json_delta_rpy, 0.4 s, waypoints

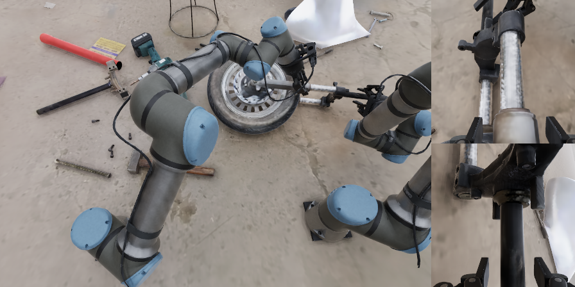R 472 -618 91, 83 20 -52, 55 -16 82, 50. L 481 -371 167, -13 -56 -82, -97 23 0, 66. Camera -162 19 952, 47 -2 -88, -8 -100 -2

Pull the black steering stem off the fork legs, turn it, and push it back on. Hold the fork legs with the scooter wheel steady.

{"right": {"position": {"x": -0.4, "y": 0.2, "z": 0.3}, "rotation": {"roll": -0.1, "pitch": 0.5, "yaw": -0.5}, "grip": 0.00}, "left": {"position": {"x": -1.0, "y": -0.6, "z": -1.7}, "rotation": {"roll": 0.0, "pitch": -0.1, "yaw": -0.2}, "grip": 0.06}}
